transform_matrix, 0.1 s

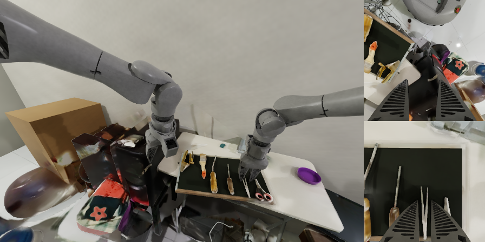R 512 -279 37, 10 -1 -99, -13 -99 0, 27. L 506 116 182, 28 15 -95, -45 89 1, 72. Base. Camera 43 27 616, 87 -1 -49, -1 -100 1
right matrix: 0.987 -0.128 0.102 0.512 -0.128 -0.992 -0.011 -0.279 0.102 -0.002 -0.995 0.037; gripper: 0.027
left matrix: -0.848 -0.450 0.281 0.506 -0.425 0.893 0.147 0.116 -0.318 0.005 -0.948 0.182; gripper: 0.072
base: 0.000 0.000 0.000

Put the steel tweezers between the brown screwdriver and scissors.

right matrix: 0.987 -0.127 0.102 0.512 -0.127 -0.992 -0.011 -0.278 0.102 -0.002 -0.995 0.042; gripper: 0.029
left matrix: -0.848 -0.450 0.281 0.506 -0.426 0.893 0.145 0.116 -0.316 0.004 -0.949 0.183; gripper: 0.075
